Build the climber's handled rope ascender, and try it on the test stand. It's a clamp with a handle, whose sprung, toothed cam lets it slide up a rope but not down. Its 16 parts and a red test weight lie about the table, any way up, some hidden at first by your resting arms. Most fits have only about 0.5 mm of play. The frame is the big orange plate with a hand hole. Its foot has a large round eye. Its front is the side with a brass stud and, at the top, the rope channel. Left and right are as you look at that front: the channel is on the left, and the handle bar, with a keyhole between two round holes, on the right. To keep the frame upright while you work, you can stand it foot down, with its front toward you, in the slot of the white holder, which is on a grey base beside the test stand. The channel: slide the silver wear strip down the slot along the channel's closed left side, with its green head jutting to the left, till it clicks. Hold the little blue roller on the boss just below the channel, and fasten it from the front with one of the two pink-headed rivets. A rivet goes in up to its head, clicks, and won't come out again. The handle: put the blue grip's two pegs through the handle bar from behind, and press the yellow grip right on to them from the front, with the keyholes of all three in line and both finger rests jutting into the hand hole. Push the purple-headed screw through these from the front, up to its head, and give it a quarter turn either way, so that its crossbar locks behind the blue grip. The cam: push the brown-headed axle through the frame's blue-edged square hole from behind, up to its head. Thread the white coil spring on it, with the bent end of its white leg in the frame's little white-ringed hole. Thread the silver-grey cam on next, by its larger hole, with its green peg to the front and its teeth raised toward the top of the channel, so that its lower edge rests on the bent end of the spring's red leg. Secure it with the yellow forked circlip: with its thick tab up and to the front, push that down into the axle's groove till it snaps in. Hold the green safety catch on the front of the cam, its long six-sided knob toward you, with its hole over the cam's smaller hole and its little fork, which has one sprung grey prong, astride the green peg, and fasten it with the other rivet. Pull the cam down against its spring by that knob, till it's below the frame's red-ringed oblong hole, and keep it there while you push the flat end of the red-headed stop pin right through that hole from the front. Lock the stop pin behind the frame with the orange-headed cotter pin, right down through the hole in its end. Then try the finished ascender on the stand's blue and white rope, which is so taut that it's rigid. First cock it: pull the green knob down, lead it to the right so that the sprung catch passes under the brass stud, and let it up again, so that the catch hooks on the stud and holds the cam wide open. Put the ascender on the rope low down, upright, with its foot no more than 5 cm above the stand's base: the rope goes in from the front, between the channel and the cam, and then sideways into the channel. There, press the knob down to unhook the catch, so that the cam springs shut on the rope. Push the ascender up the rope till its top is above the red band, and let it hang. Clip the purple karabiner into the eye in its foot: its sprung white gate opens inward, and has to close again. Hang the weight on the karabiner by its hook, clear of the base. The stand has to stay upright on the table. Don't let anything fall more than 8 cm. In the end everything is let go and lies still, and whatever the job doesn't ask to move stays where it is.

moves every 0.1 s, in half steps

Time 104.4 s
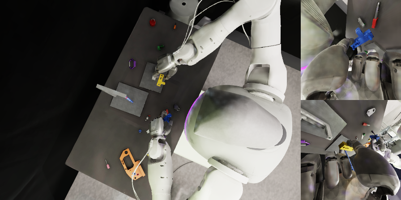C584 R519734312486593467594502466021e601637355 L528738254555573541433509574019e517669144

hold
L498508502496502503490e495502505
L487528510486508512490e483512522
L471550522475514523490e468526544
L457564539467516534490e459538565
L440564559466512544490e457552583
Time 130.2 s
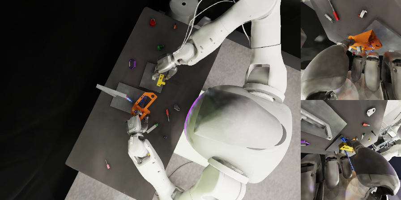C584 R519734312486593467594502466020e601637355 L492741256530589534427498569014e534706151

L502504514
L500512512500504500490
L501514510500504498490
L501510510502504498490
L501510508
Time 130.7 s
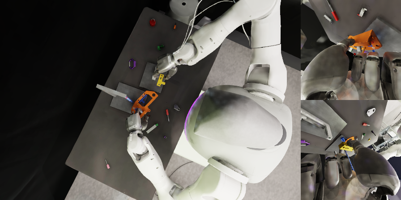C584 R519734312486593467594502466020e601637355 L492744259532589533430498571014e533708154

L499508506500502500490
L499508504
L500508502
L500508500
L502508500
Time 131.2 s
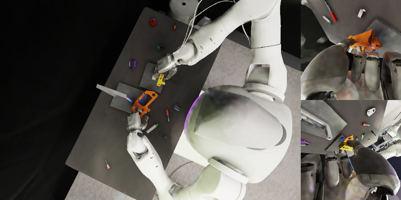C584 R519734312486593467594502466020e601637355 L492746259532589533430499572014e532708155

L502508500
L500506500
L500506502
L502506502
L502506500
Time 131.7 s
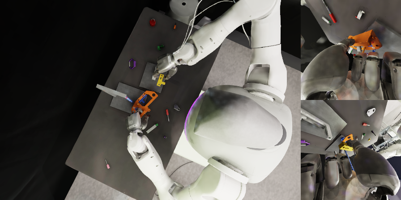C584 R519734312486593467594502466020e601637355 L492748259532589533430499572014e533709155

L500508500
L500508500
L502506502
L502506502
L500506500
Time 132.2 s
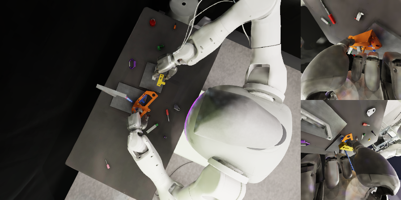C584 R519734312486593467594502466020e601637355 L492749259532589533430499572014e533709155

hold
hold
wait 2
R488506496e488506498
R462518485504498499490e458522494
R432532463506494499490e427542490
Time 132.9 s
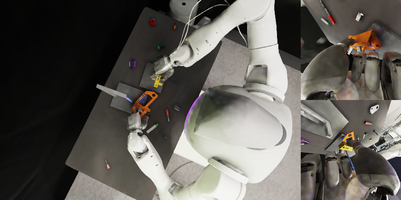C584 R515735311486594468594502466020e597639354 L492750259532589533430498572014e533709155

R413540438504494501490e412564482
R412540420498498500490e414578477
R430534418494500499490e433574475
R459522442494500499490e460550483
R485510476e485520492
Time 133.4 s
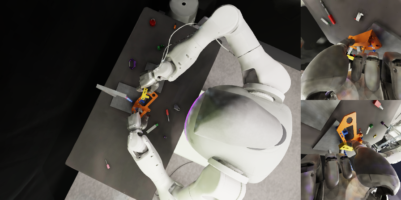C584 R495744294487593466595502468020e578656349 L492750259532589533430498572014e533709155

R499502496
hold
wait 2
R498504500
R498508498
R501508496
